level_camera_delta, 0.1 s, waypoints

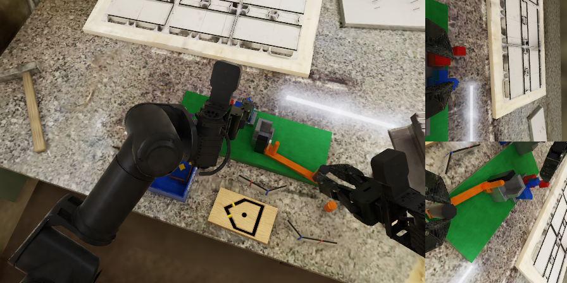R 255 702 255, -37 67 64, 87 0 50, 22. L 53 664 426, 26 62 74, 94 -1 -33, 37. Camera 796, 0 90 43, 100 0 0

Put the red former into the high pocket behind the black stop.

R499502500500500501478 L486487522492499503507
